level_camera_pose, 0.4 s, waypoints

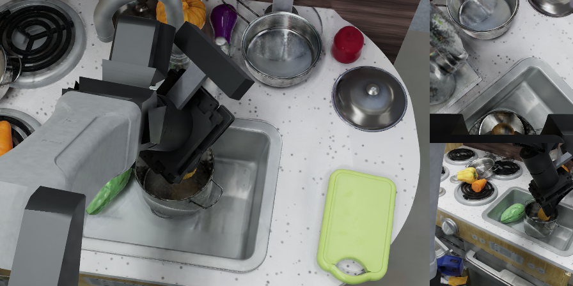R -40 768 355, 41 84 35, 66 0 -76, 28. Camera 770, 0 90 44, 100 0 0
R490692339541584535566500424028

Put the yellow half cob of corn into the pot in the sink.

R490696339541585535566499425022
